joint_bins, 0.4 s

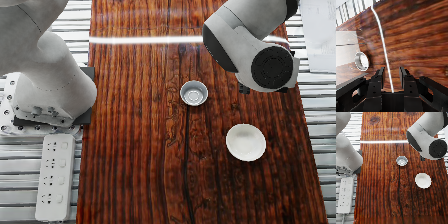R joints -32 17 29 -142 51 151 -85, 472 48 74, 10 50 -86, -16 -84 -51, 26. Camera 271 -370 800, -1 37 -93, 100 -1 -1

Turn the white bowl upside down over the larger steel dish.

117 124 117 127 122 118 124 79
